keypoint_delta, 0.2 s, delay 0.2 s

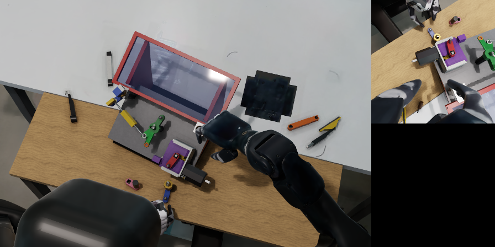R 49 1096 434, -26 97 -2, -66 -17 73, 36, tips 2 87 169, 1 142 182, -12 97 120, -32 101 120, -51 103 119. L -63 1284 356, 21 52 83, 97 -1 -24, 33, tips -13 107 156, -14 162 161, 5 116 106, 20 117 104, 41 119 105. Camera 1315, 0 91 41, 100 0 0

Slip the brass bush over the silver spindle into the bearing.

R500500500504501496496499504t500500500i500500500 L506510510497496501506495500t500501500i500500500m500500500
